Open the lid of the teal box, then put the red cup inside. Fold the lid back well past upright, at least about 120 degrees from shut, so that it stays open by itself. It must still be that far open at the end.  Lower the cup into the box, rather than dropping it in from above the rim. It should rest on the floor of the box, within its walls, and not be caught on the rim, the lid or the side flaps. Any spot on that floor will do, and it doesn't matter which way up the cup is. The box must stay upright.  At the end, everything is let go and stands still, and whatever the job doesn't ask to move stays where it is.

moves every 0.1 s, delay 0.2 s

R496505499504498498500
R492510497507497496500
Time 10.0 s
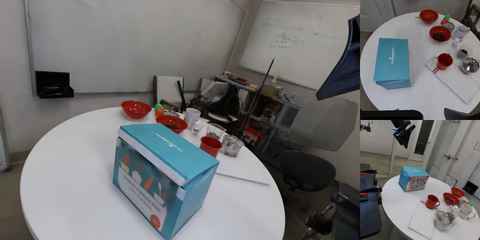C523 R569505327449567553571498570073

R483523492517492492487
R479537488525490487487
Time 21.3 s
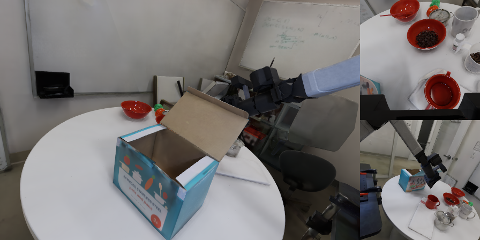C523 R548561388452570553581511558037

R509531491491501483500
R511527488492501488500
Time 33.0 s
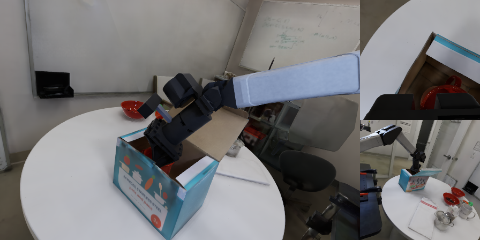C523 R500578340444582506511500599003

R505524505
R505525504
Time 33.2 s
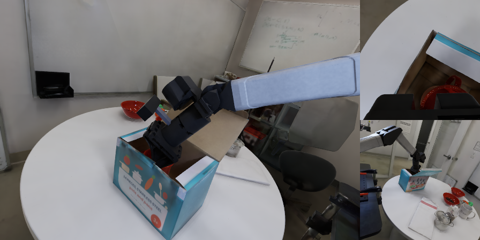C523 R500578341443582506511500599003

R506523503
R506517501
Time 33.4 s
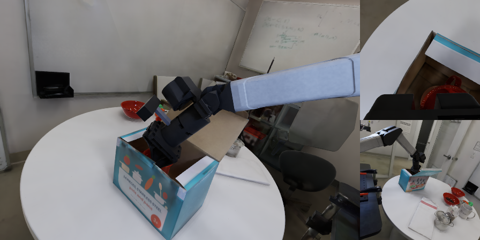C523 R500580341443582506511500599003

R503507500
hold
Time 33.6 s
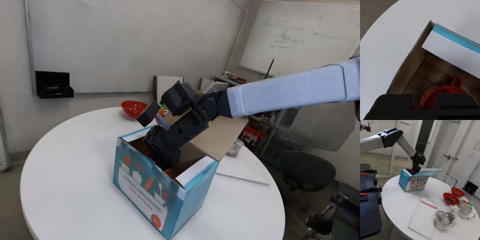C523 R501584342445583506511501599003

R499498498
R499498497
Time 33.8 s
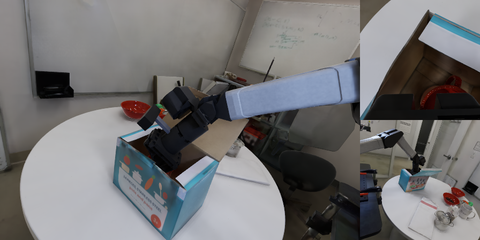C523 R501584342445583506511501599003

R500499497
R501499498
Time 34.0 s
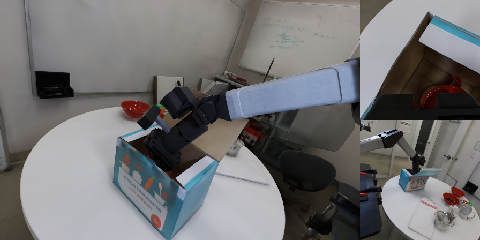C523 R501584342444583506511501599003

R501499498
R501499498
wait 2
R501498500
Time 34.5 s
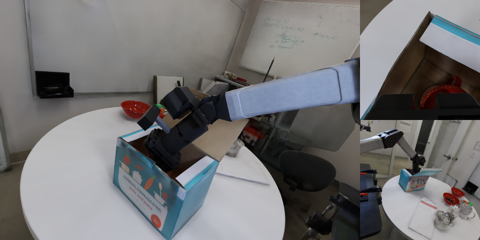C523 R501585342444583505511501599003

R501498500
R501498500500500499517
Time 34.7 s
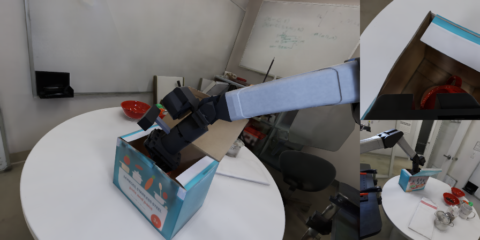C523 R501585342444583505511501599003

R501498500500500499517
R501493500500501499516
R500488500
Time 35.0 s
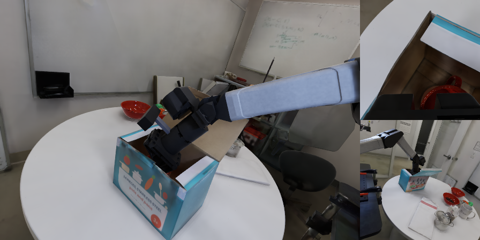C523 R501585342444583505511501599023

R500474501
R499459502
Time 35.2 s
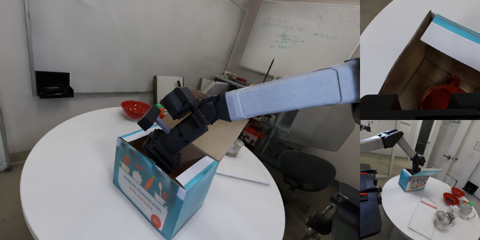C523 R501585342444583505511502599021

R498439504
R497424505502501503500
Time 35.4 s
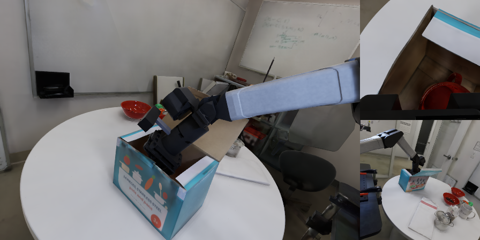C523 R503584341447585503511503599021

R501419505502501503500
R506422502
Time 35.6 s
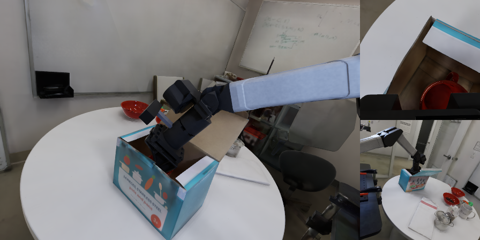C523 R502575341446584504511502599021

R511439499
R514456498
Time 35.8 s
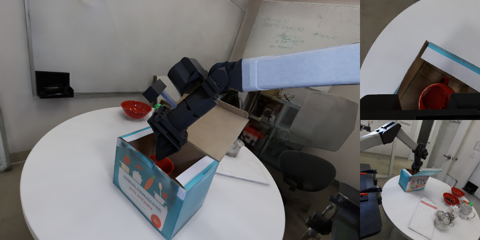C523 R501562342443582506511501599021

R514477498498500497500
R511490500498500497500
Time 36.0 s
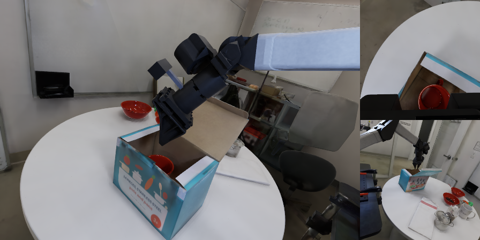C523 R502553342442581506511500599021

R507494501
R504493501
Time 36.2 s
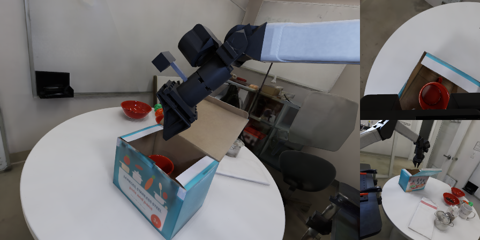C523 R504552341444583505511501599021

R501492502
R500492503
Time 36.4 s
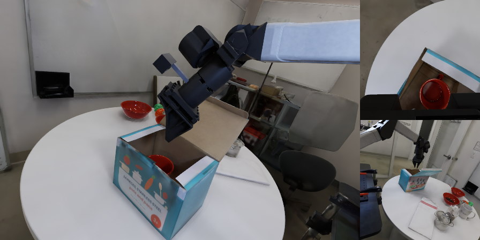C523 R504552341445583505511501599021

R500493503
R499494503
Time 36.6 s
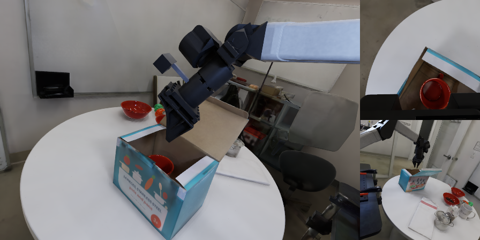C523 R505552341445584504511502599021

hold
hold
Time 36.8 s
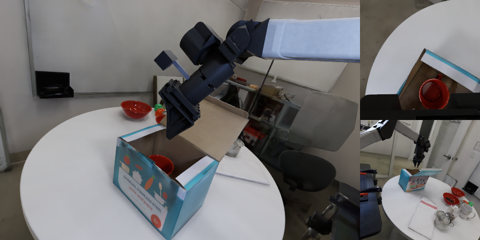C523 R504551342445583505511501599021

hold
hold
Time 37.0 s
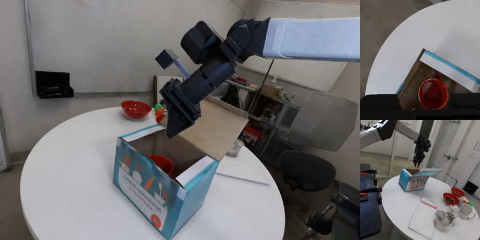C523 R505550342444583505511501599021

hold
hold
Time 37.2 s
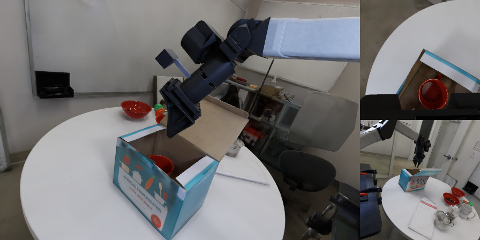C523 R505550342444583505511501599021

hold
hold
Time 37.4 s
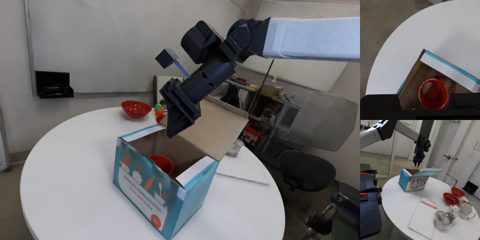C523 R505550342444583505511501599021

hold
hold
